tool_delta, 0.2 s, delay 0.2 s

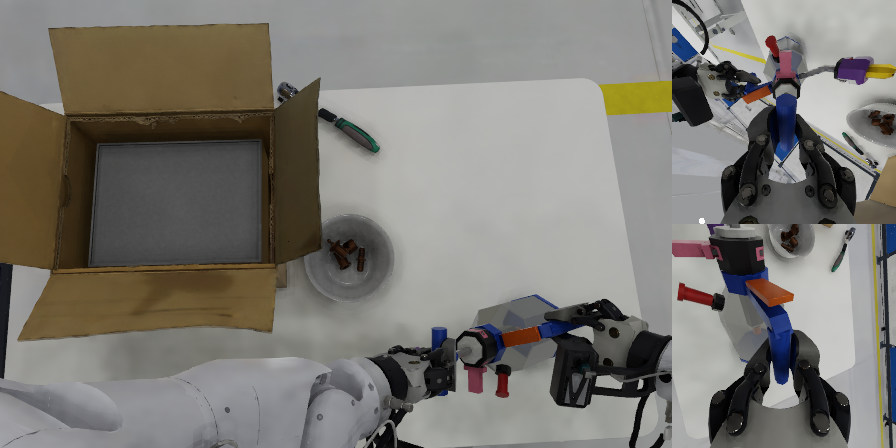R 284 809 73, -63 67 39, 8 -45 89, 17. L 131 765 24, 68 70 23, -74 66 17, 19. Camera 970, 0 97 25, 100 0 0

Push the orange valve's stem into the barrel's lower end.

R497500499500499500483 L500500493500500500481
